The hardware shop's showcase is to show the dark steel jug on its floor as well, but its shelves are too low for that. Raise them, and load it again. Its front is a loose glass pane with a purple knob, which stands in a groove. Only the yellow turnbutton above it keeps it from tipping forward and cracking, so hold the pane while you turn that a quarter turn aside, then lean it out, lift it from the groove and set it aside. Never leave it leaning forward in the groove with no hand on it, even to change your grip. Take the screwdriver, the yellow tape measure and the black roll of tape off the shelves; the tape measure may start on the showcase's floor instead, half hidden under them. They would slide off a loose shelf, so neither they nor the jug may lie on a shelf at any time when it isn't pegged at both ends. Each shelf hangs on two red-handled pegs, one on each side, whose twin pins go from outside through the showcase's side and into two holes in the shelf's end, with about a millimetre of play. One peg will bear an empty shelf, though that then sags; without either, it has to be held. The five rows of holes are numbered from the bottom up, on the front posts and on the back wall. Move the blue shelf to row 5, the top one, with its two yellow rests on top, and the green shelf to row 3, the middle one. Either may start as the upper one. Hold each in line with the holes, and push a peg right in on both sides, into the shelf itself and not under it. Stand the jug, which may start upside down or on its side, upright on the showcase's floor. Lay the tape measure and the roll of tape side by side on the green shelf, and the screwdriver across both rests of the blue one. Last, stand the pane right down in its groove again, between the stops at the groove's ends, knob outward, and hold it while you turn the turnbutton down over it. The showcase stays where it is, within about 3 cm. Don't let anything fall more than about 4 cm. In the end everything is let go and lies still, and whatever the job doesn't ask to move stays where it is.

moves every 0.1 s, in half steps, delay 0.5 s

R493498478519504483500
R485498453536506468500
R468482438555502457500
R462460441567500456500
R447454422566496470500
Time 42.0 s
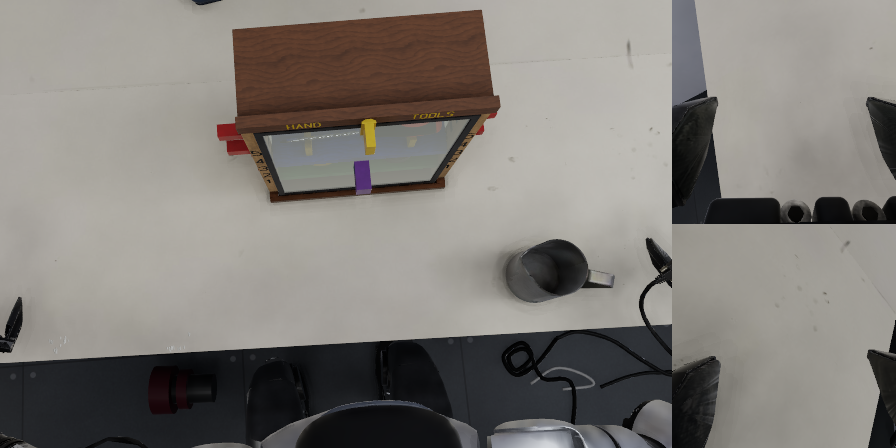C580 R610693288482557580562443554084e583662219 L381695264491559580589541480084e426661210

R432452407561492484500
R418452405549490515500
R410456408535488540500
R414464430522494568500
R419476449511498583500
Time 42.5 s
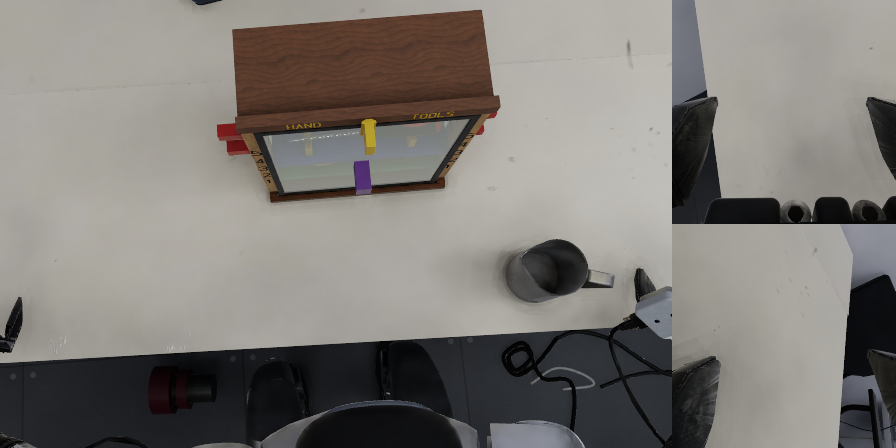C580 R604693272498529596547416526084e577665201 L381695264491559580589541480084e426661210

R426496471500510594500
R431512486492520600500
R422528499488532593500
R416538505487542585500
R415538507488544563500
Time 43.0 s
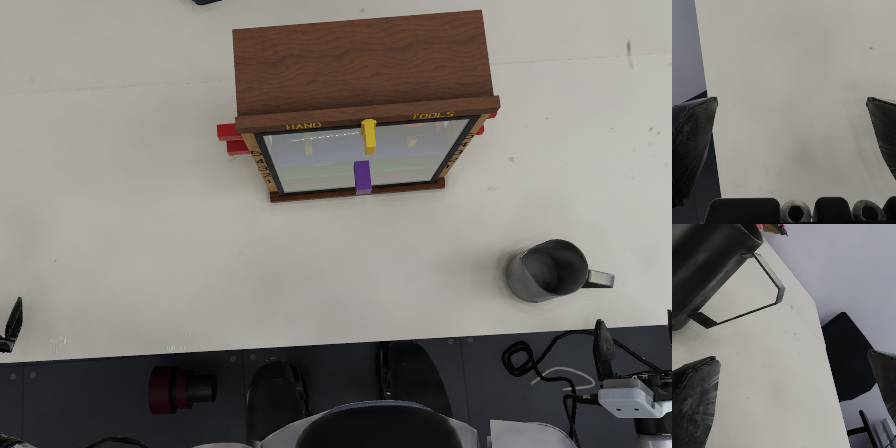C580 R586686254489504599570430511084e566664186 L381695264491559580589541480084e426661210

R416534505489538545500
R434524502490524525500
R452514499493516516500
R472508498495506508500
R482504497498502506500
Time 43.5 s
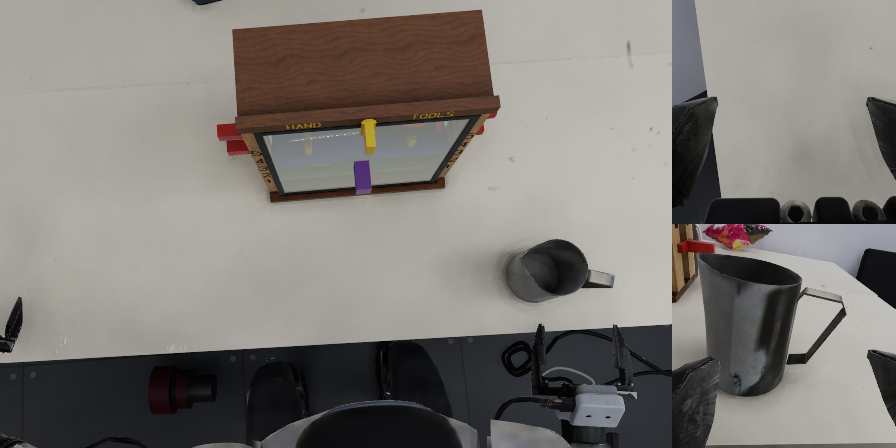C580 R570691253511508599599488490084e557659179 L381695264491559580589541480084e426661210

R488502497
R490500497
R492500497
R492500497
R494500498
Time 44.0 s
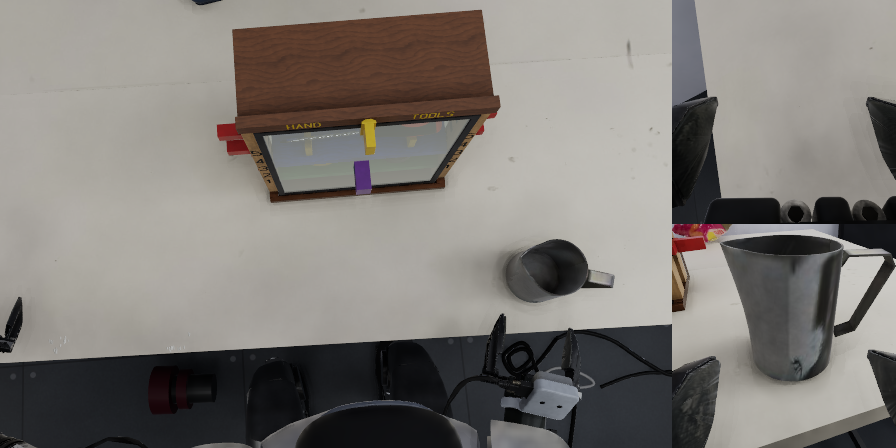C580 R562695253522513597598499478084e547661177 L381695264491559580589541480084e426661210

R496500498
hold
hold
hold
R507506516500496500500
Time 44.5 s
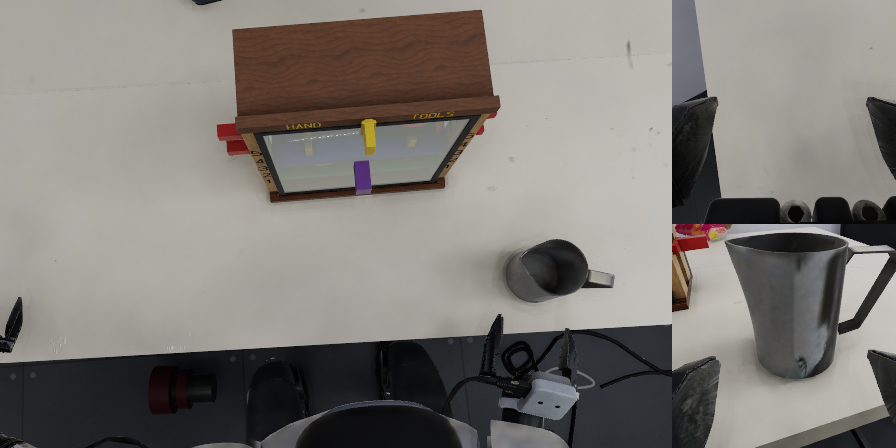C580 R561695253522514597598500478084e547660177 L381695264491559580589541480084e426661210

R516512533500492500500
R521514545498494500500
R521514543
R517512541
R515508541
R514506537
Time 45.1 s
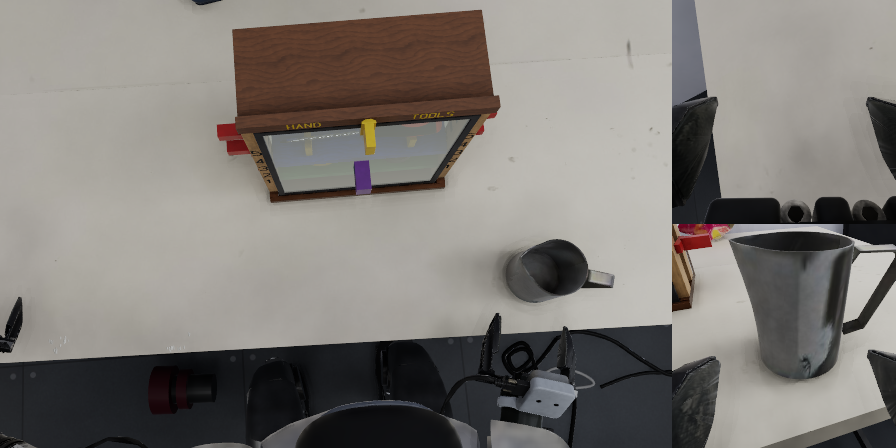C580 R561695256519513597598499481084e548662178 L381695264491559580589541480084e426661210

R514504535
R512504527
R511502523
R509502517
R507502512
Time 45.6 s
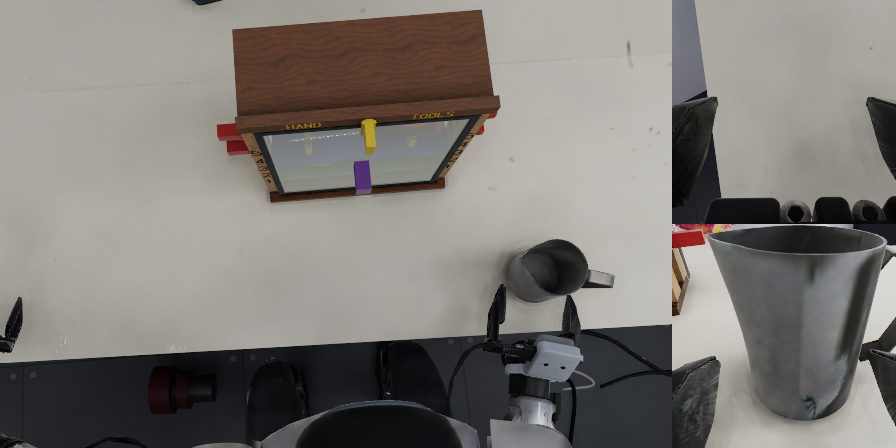C580 R564698265518515597598499482084e553668182 L381695264491559580589541480084e426661210

R506500506
R506500504
R506498504
R506498504
R504498504
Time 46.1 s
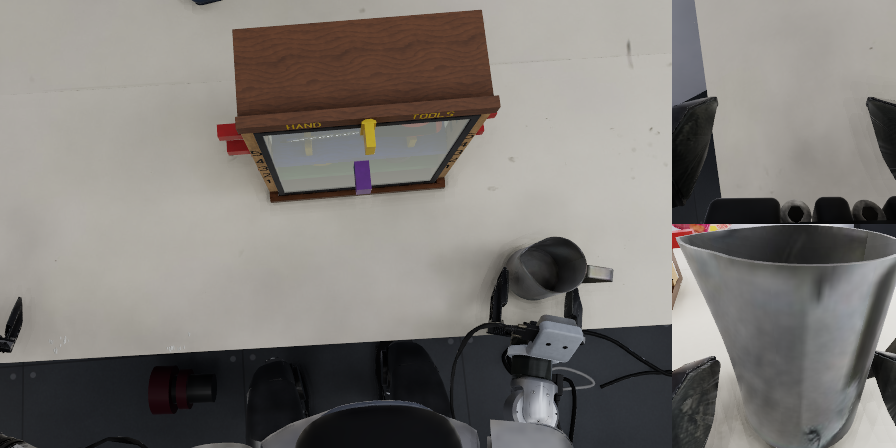C580 R565698270518515597598499482084e555671185 L381695264491559580589541480084e426661210

R504498502
hold
hold
hold
hold
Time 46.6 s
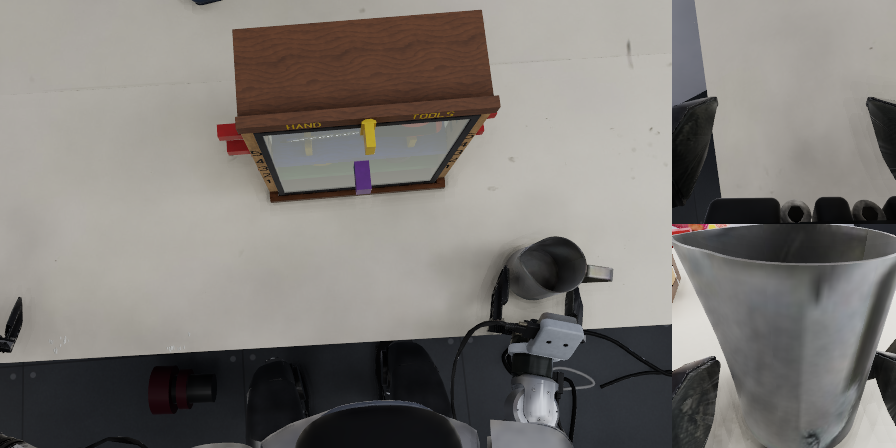C580 R565698270518515597598499482084e555672186 L381695264491559580589541480084e426661210

R500498504
R500494506
R501494508
R501494510
R501496508
R502498506
hold
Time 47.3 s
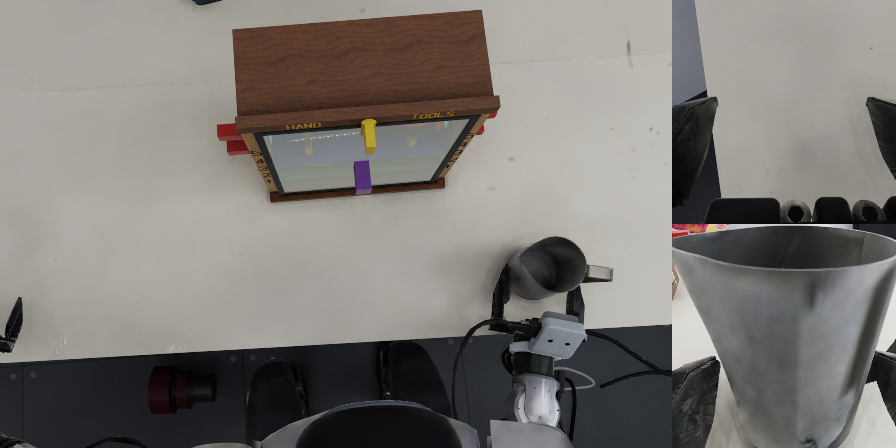C580 R566698271518515597598499482084e555672186 L381695264491559580589541480084e426661210

hold
hold
hold
R500498500502498500460
R500498500502498500460
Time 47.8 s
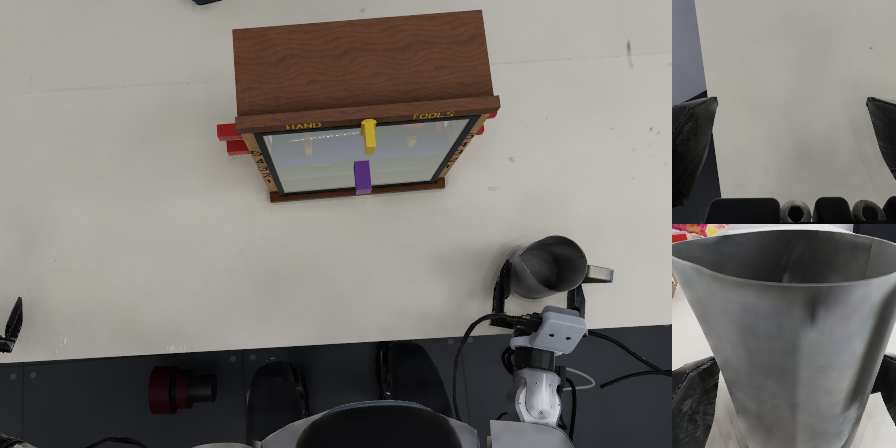C580 R566698272518515597598499482084e556672187 L381695264491559580589541480084e426661210

R500490500502500500460
R500484500500500500460
R502466500502500500460
R506452502
R551456513516500503490
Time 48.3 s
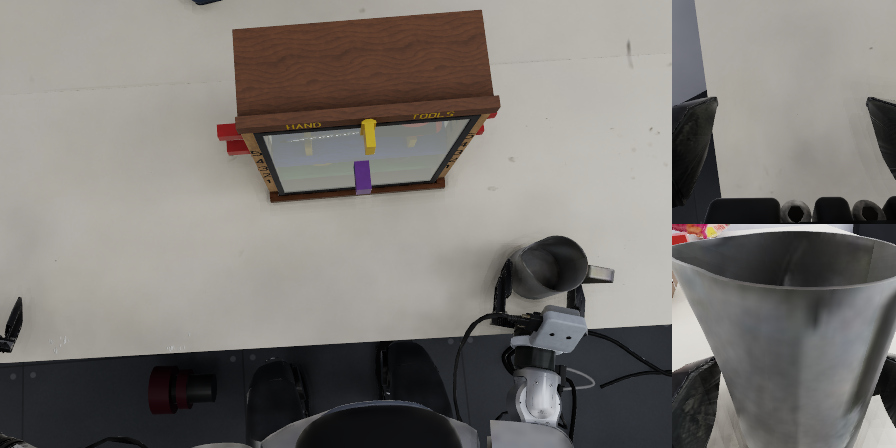C580 R566698272518515597598499482082e556672187 L381695264491559580589541480084e426661210

R595466524526498508490
R632478535523506510490
R644482537513512511490
R644488543500520504490
R643494547490526499490
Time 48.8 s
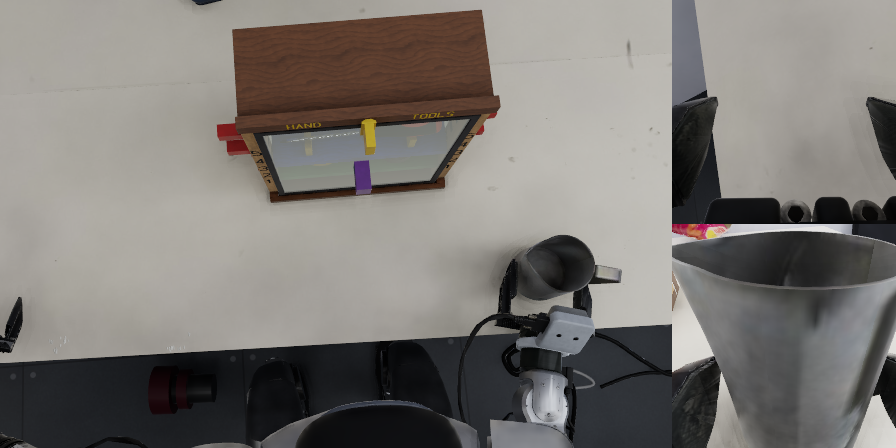C580 R567694272518515597598500482082e558671187 L381695264491559580589541480084e426661210

R625502544486528493490
R608506537487528489490
R569512518491518491490
R538514506496510494490
R518506499502504494490
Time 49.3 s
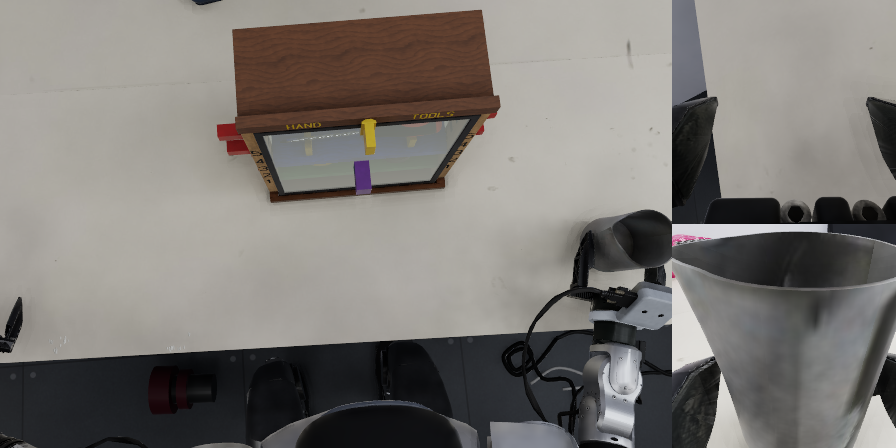C580 R596691283523510597597506476082e569672197 L381695264491559580589541480084e426661210

R508498503504500494490
R506488504504500494490
R506484504504500494490
R506484504504500494490
R506484506506500494490
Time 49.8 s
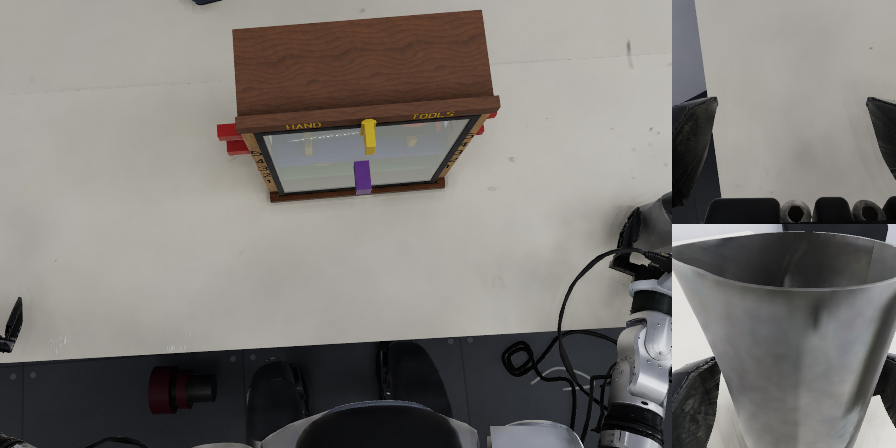C580 R609696287536517592593501464082e574673206 L381695264491559580589541480084e426661210

R506484504506500496490
R506486502
R504490502
R502494502
R502496502
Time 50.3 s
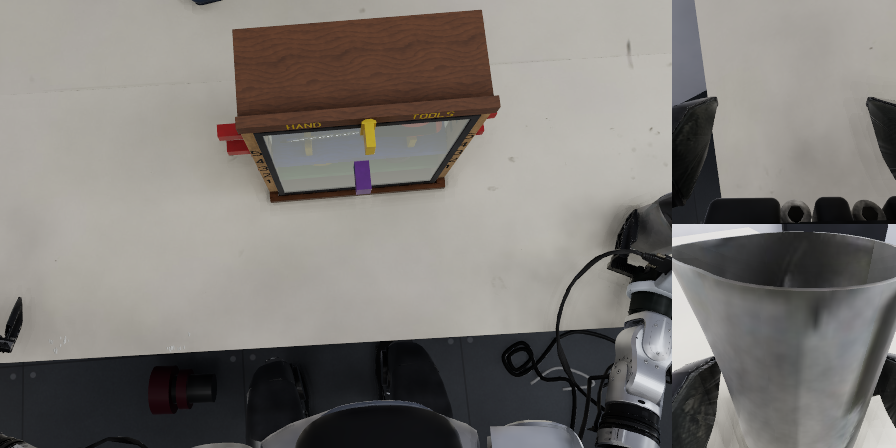C580 R609696287536517592593501464082e573674207 L381695264491559580589541480084e426661210

R500496502
hold
hold
hold
R500504500
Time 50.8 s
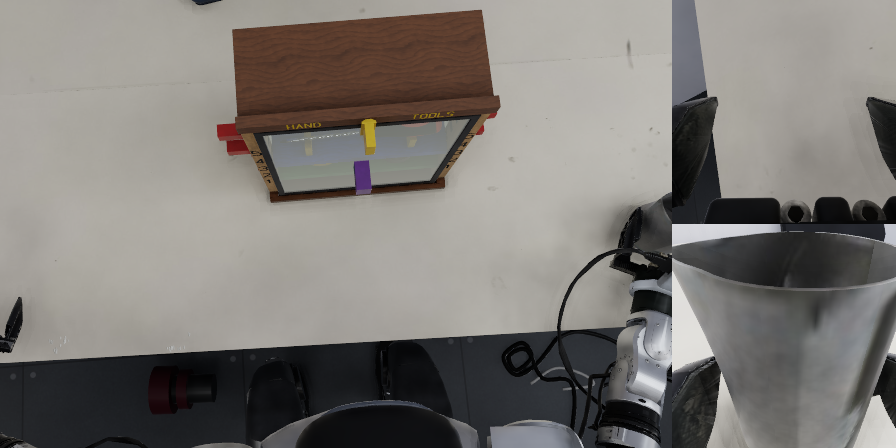C580 R609695287536515592593501464082e573674207 L381695264491559580589541480084e426661210

R500508500
R500514500
R500520498
R498522498
R498520498
R496514498
R496510498
R496508498
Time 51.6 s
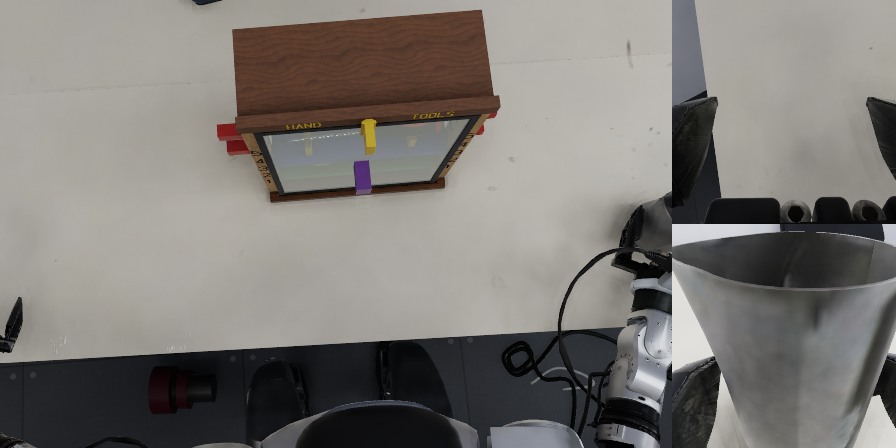C580 R610696288536514592593500464082e573675208 L381695264491559580589541480084e426661210

R496508498
R496508498
R496506498
R498506500
R498504500
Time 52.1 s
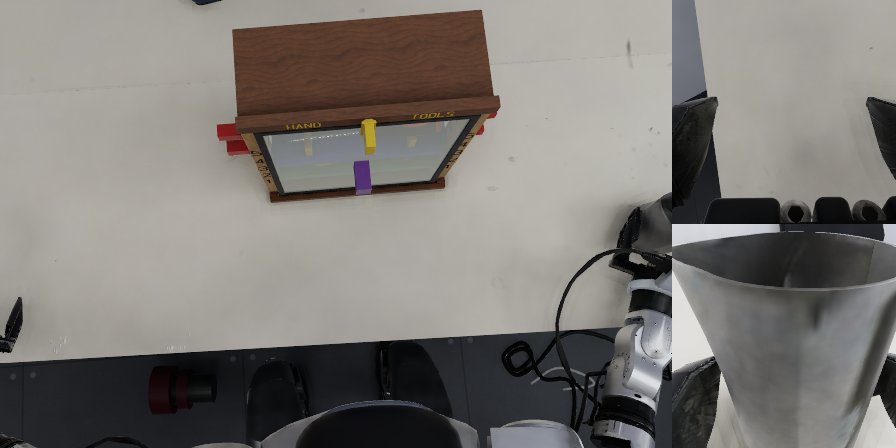C580 R610697288536514592593500463082e573675209 L381695264491559580589541480084e426661210

R500504500
R500504498
R500504498
hold
hold
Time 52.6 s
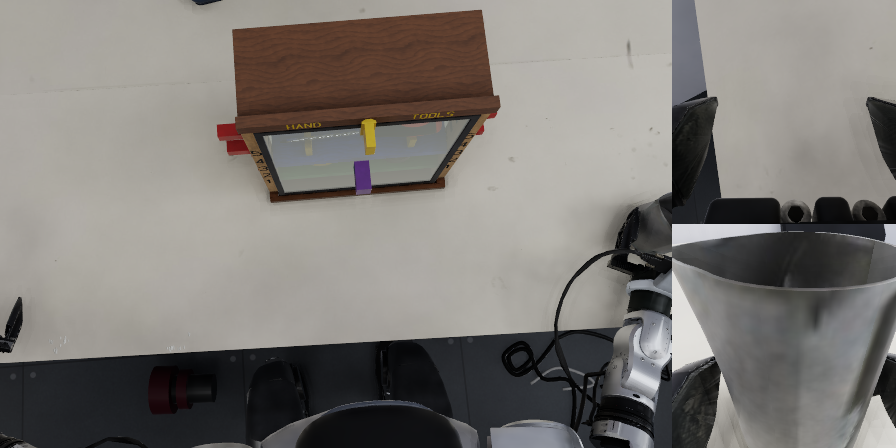C580 R610697288536514592593500464082e573676208 L381695264491559580589541480084e426662209

hold
R500504500498500500514 L543494517506520504462
L586488534511540509462
R498502494 L617476550519552513477
R495498488 L627468558523554518495
R489494477 L629468554525548522500
R488490471 L629474550524544526500
R488486469 L629476544522538531500
R488484467 L630476542522534535500
R485484459 L630476538524532536500
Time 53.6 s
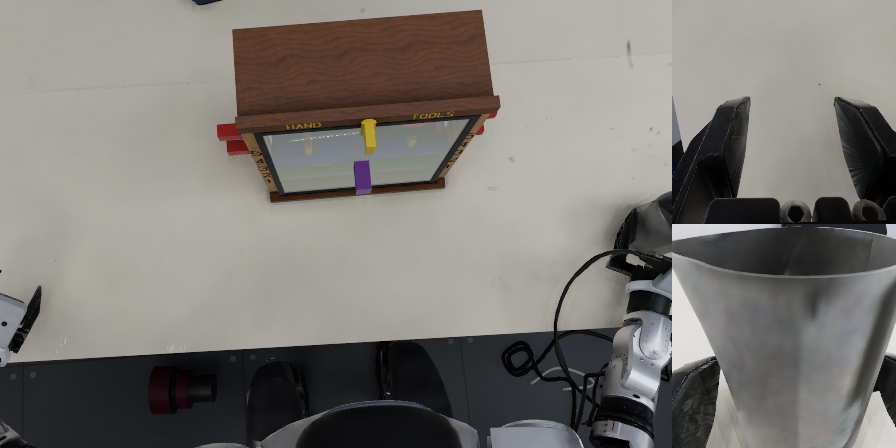C580 R609698287535515592593500464083e572675207 L398693270509554584578548460047e428664203

R483482451502502498500 L630478534526530536500
R465472456506496498500 L632478529526528536500
R448462465512490499500 L635474527528528536500
R414444495522478499500 L637472521532530532500
R385432519528466500500 L637472517534532528500
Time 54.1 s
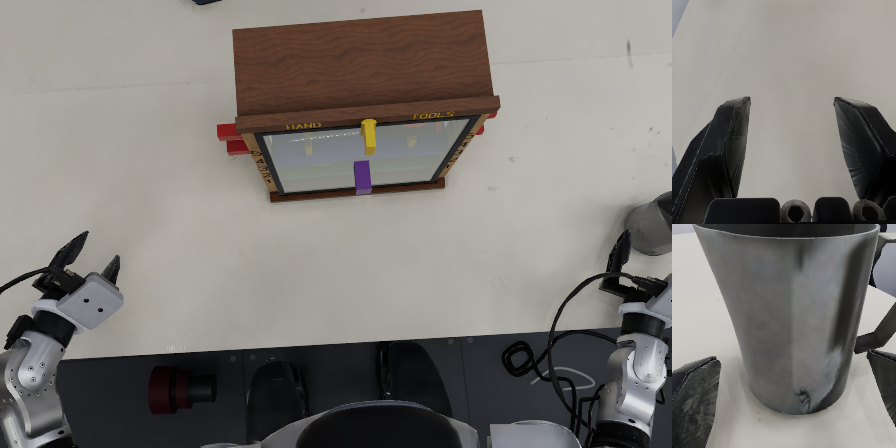C580 R606699279535516592594500465083e570674200 L424689279523545586553568450047e431666199

R368422530534460498500 L638474509539534523500
R366422527534458498500 L640474503541536517500
R364422525534458498500 L637478495543536513500
R364420523534458498500 L635478493546538509500
R364418525536458500500 L617482489540534507500
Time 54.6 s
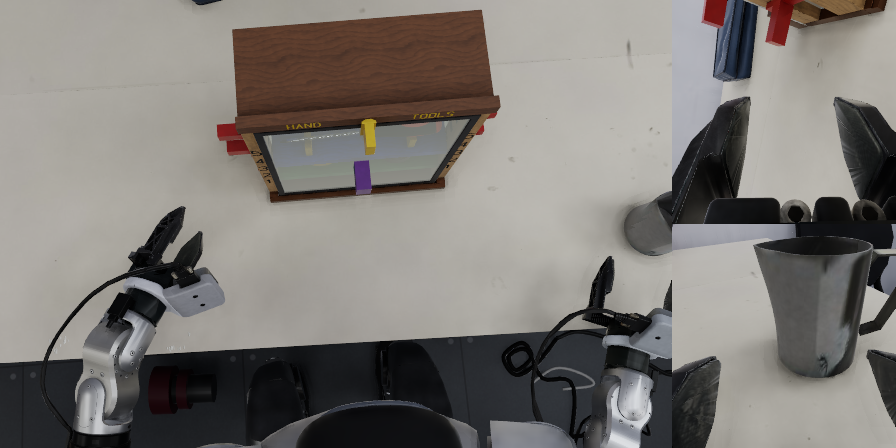C580 R592691273525508596597503474083e565670191 L457683286536532588519589459047e433671201

R366416527536460500500 L599486488534528504500
R366420525534462502500 L567492490524518502500
R366424524530462502500 L549492493518514501500
R366428520526464504500 L526494496510508501500
R367428516524466506500 L516492497506504498500
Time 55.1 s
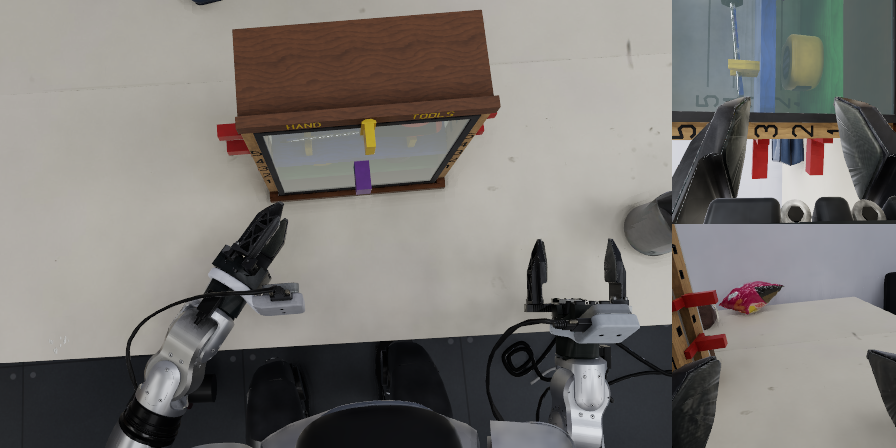C580 R564674279494482598600504507083e563673192 L485677287557509582502599488047e437679208

R367432508520470507500 L508492497
R370436502518472507500 L508492497
R386446495514476507500 L508492499
R402454494512480507500 L508492499
R432468492508486505500 L506494498
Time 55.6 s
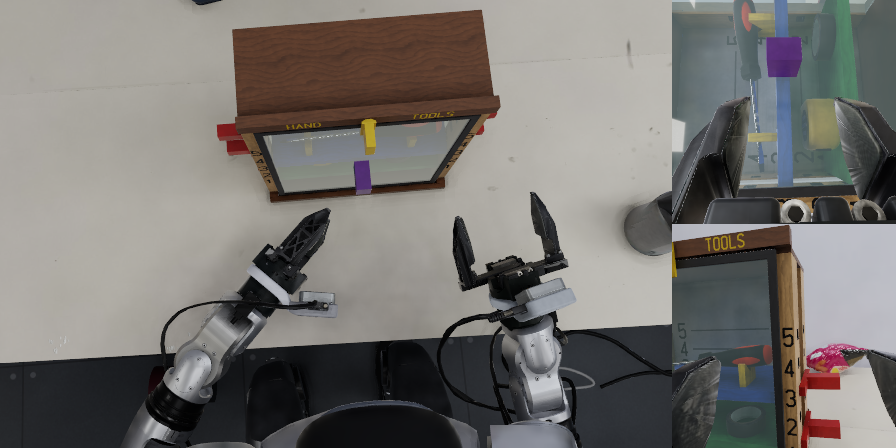C580 R535656286468458585594500535083e561681204 L494677286564502577499600499047e440682212

R452478493506490502500 L504494498
R472492494502494502500 L502494498
R484494495 L502496500
R490496493
R492494494
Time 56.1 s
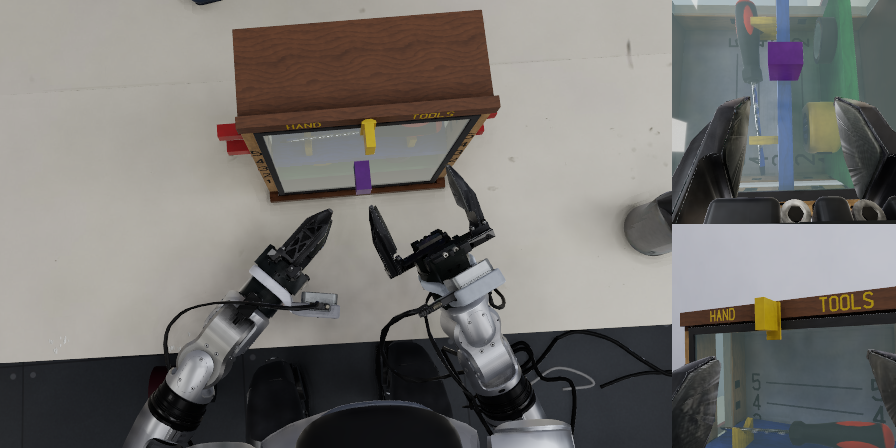C580 R514645287459448574588499548083e555687217 L495677285564501577500600499047e441682212

R492492494
R492492494
R494494496
R496494496
R498496498
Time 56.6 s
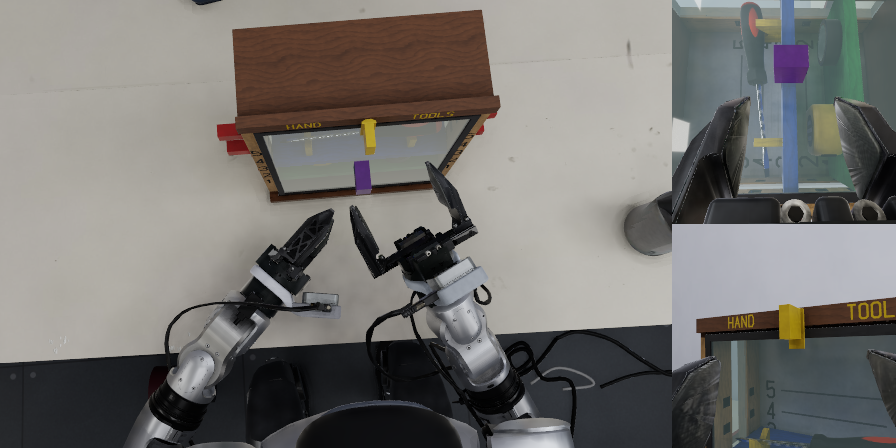C580 R510644287457447573587498550083e552688220 L495676285564500577500600500047e441683212

hold
hold
hold
hold
R497496508500498500460 L515500517
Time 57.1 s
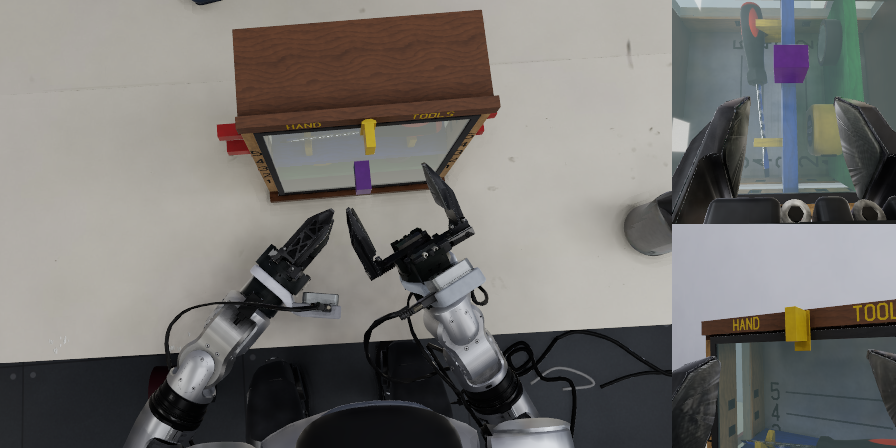C580 R509643286457446572586499551083e552688220 L495676285564499577501600500047e441683212

R493492516500498498460 L528500534
R490492523496500498467 L535504542
R490498525494500500486 L533510542
R490496527494500500495 L528510538
R490496529 L524510534
R488494531 L518508527
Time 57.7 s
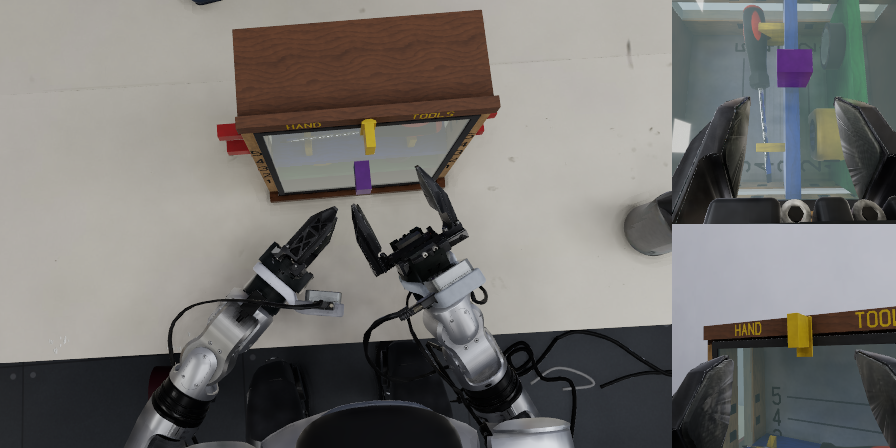C580 R509642286456445571586498551059e552688221 L497675287565498576501600501047e442683214

R486492533 L515506523
R488492529 L509504517
R490496527 L507504510
R493500520 L504502506
R495502516 L500500504
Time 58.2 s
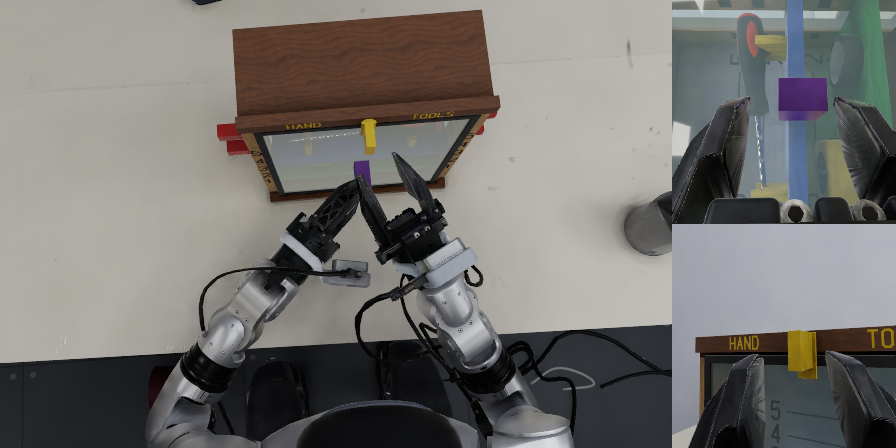C580 R506638292456445571586498552036e549688229 L505675296565499576501600501047e448686224

R497504510 L500498504
R499504508 L500496502
R500504506 L500496502
R500502504
R500502504
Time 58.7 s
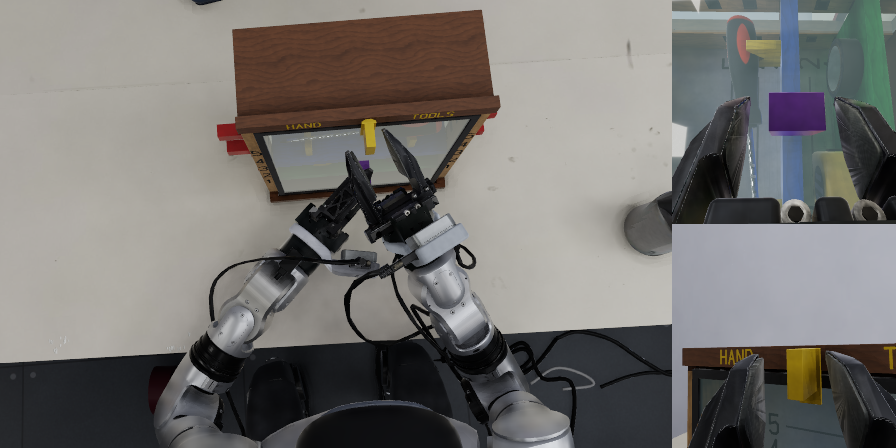C580 R504636296456446572586498551036e546688234 L506676298565500576500600500047e450687227

R500502504
hold
hold
L500500500502500500460
L500500500502500500460
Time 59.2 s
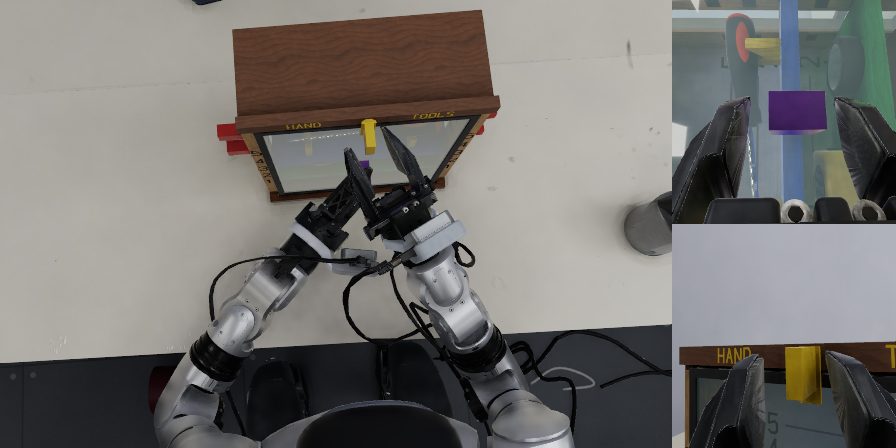C580 R504636296456447572586498551036e546687234 L506676298565500576500600500047e450687227

L500500500500500500468
L500498500502500498475
L498498500500500498475
L498498500500500498475
hold
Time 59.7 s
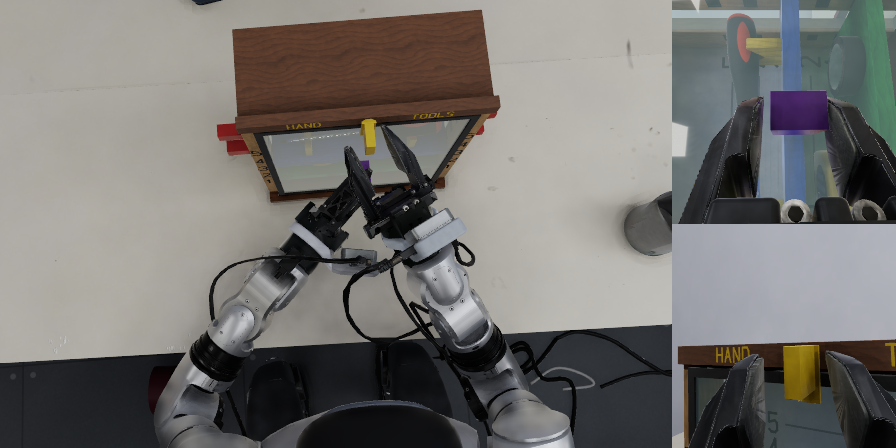C580 R504636297456447572586499551036e546687235 L506676298565500576500600500029e450687227

hold
hold
hold
R500500500500500500495
R500500500500500500495
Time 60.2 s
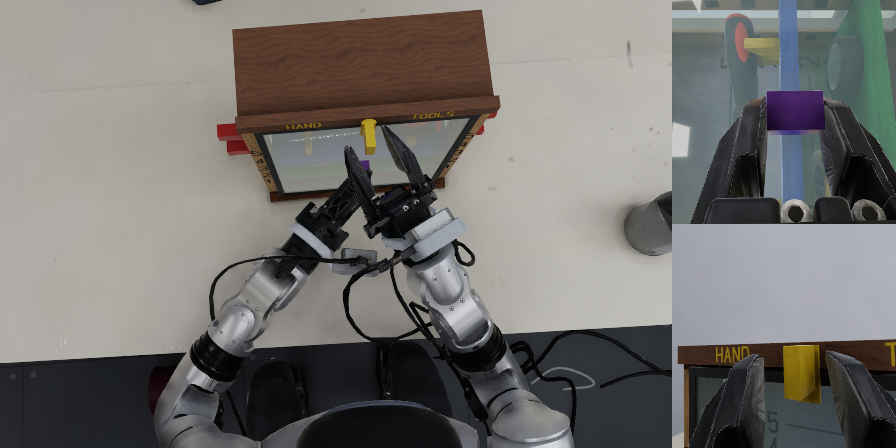C580 R504636297456447572586499551036e546687235 L506676298565500576500600500026e450687227

R500500500500500500490
R500500500500500500490
R500500500500500500490
R500500500500500500490
R500500500500500500490
R498500498500498500492
R498500498514510475495
R498500498525522452495
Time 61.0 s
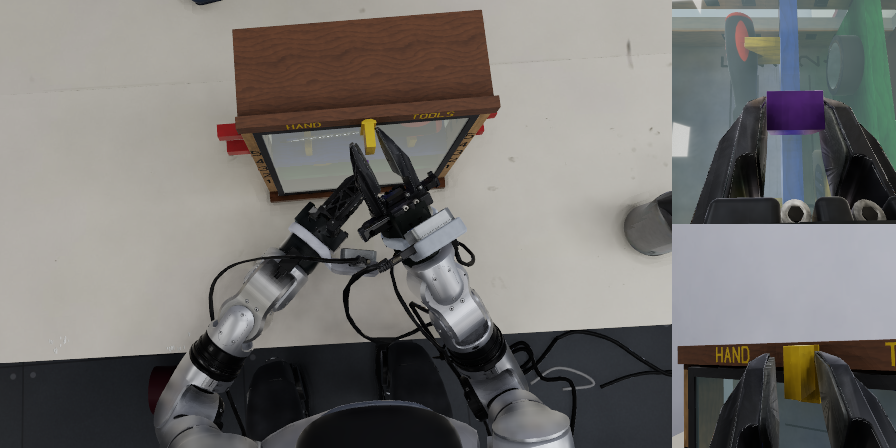C580 R504636297456447573586499551020e546687235 L506676298564500576500600500026e450687227

R498500498536532432505
R500500500539534428500
R500498500543534429500
R500498500545534429505
R500498498549534431500
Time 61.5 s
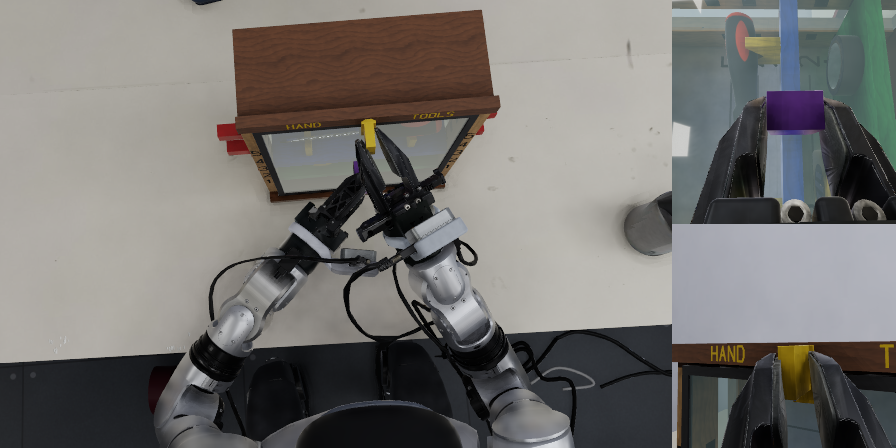C580 R504636297454448572588486546016e549686236 L506676298565500576500600500026e450687227

R500500500500500500505
R500500500500500500500
R500500500498498500505
R500502500509504487500
R500500500
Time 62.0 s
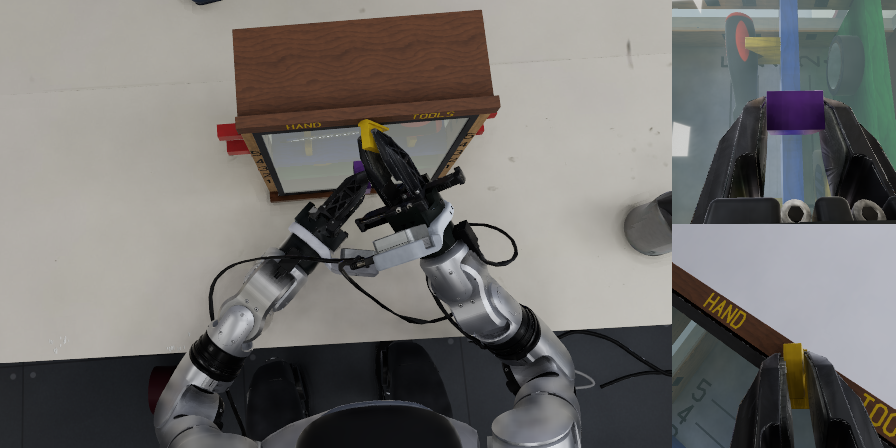C580 R504636297445453569575435516011e558682241 L506676298565500576500600500026e450687227

hold
R502500500518512473500
R504500500535524448500
R504500498548532433500
R504498498553532431500
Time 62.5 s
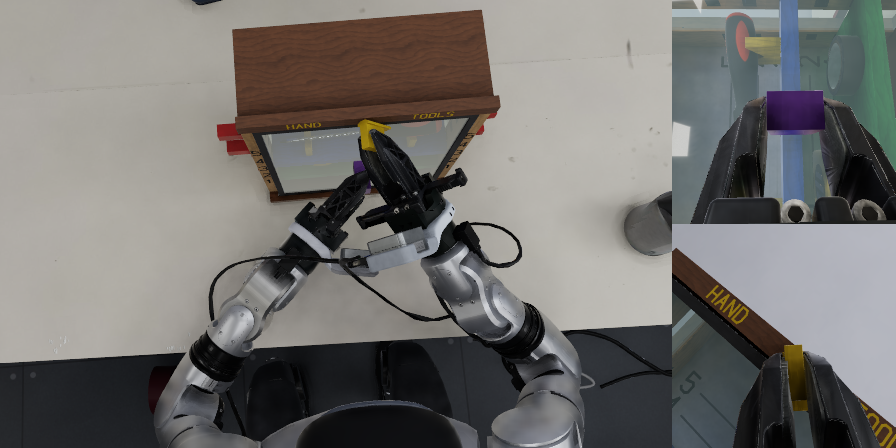C580 R504636297444453569572432512010e560680242 L506676298565500576500600500026e450687227

R504498500554530433500
R504498500554528435505
R506498502548524445500
R506496502543520453505
R506496502532514468500
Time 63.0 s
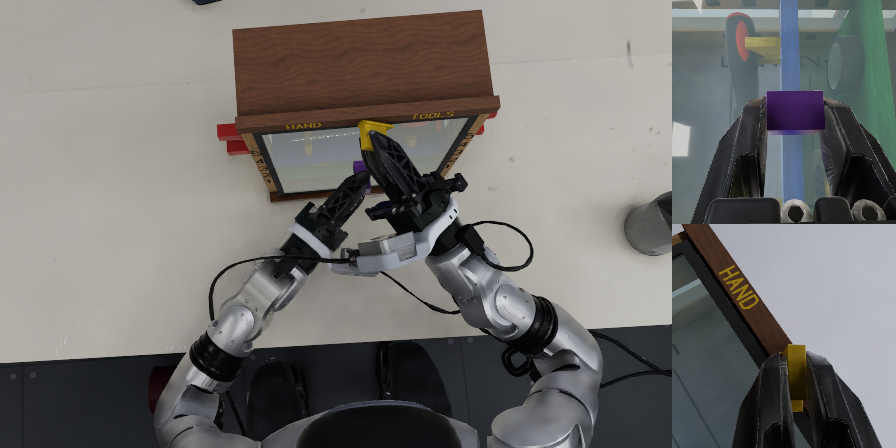C580 R503636297438458566544412485012e565675245 L506676298565500576500600500026e450687227

R506496504523512477505
R506494504513508489500
R506494504508506493500
R506494504506504496500
R506494504506504496500
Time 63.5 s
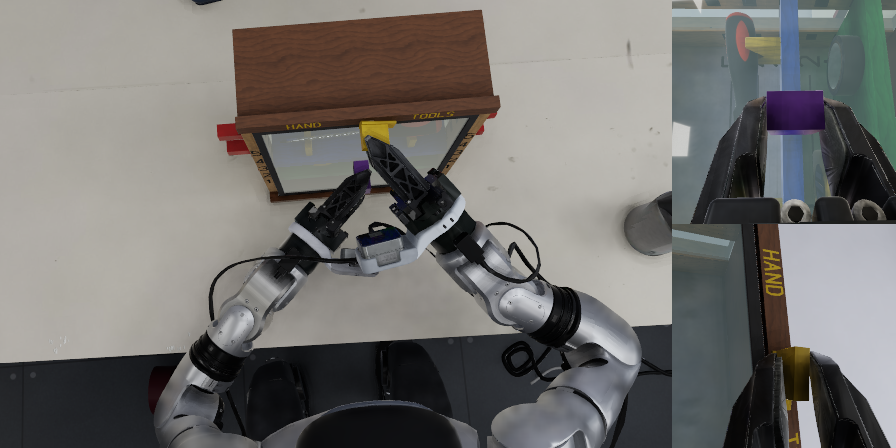C580 R503636296432463563505412453016e571669247 L506676298565500576500600500026e450687227

R506494504506504496500
R506494504504504496500
R506494504
R506494504
R506494504504502498515
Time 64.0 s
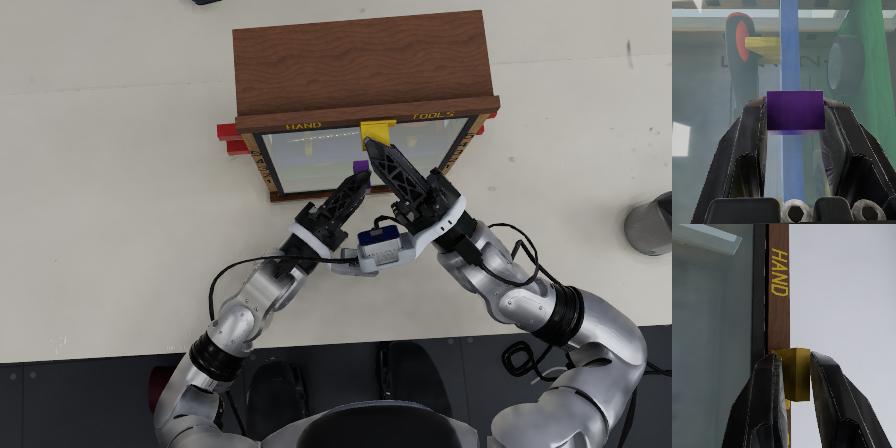C580 R503636296431463563501414450016e572668247 L506676298565500576500600500026e450687227

R506494504504502498515
R519498491504502500510
R529504480
R536512468
R538512462
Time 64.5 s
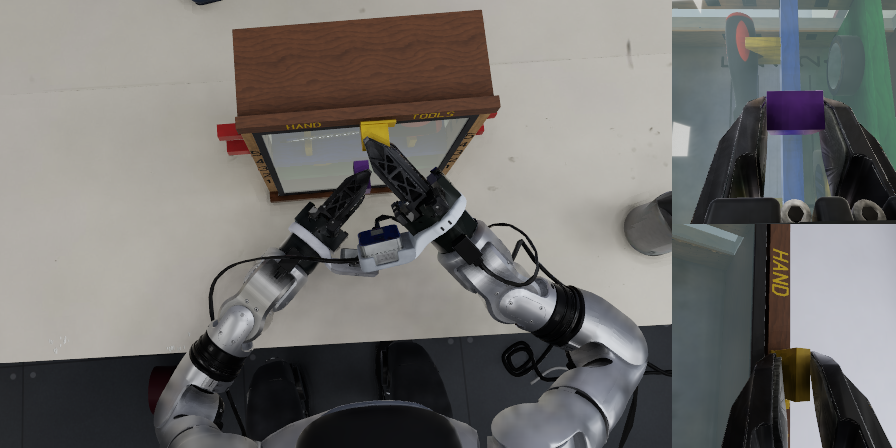C580 R503637296431464563499414449021e573668246 L506676298565500576500600500026e450687227

R562522472500510504500
R583530481498522504500
R599540490493538510500
R605544493493548514500
R608546505487556517500 L502500494506500500490
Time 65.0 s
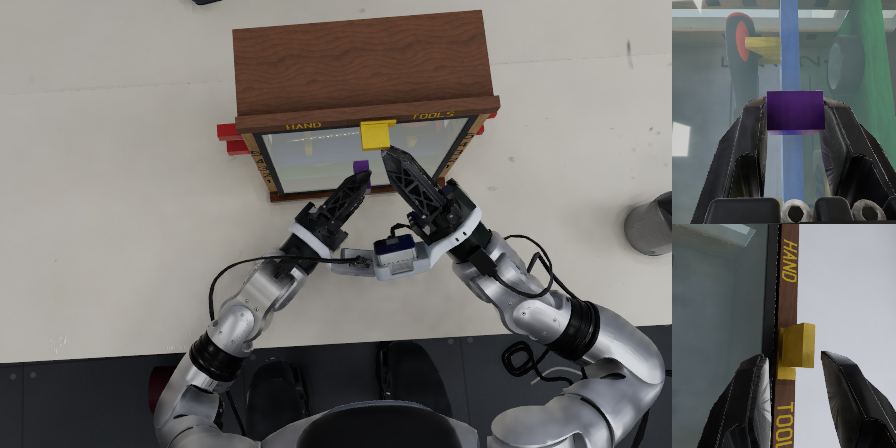C580 R508640293431465564497414449031e576667240 L506676298565500576500600500026e450687227

R611550519481560519500 L503502488512500501490
R612548539475556520500e478530467 L501502484514500501490
R613554553467552518500e483524489 L503502482516500501490
R615556555461540516500 L503504480516500503490
R613558551457532515500 L503504480516500503490
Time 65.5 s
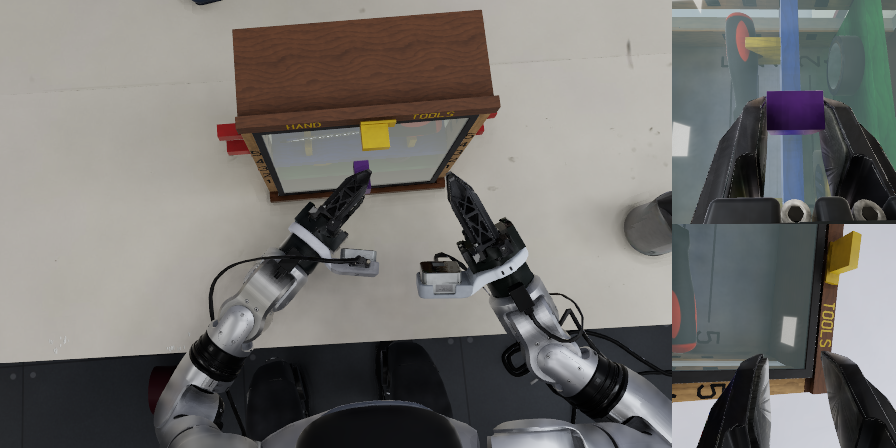C580 R530653291455470584490408461031e581666222 L506676298565499576501600501026e450687226

R600552536461522512500 L503498484514500503490
R583546525465516510500 L503494486512500503490
R559530514478510505500 L503484488508500503490
R542522507484506503500 L501478492
R522512501492504501500 L502476474
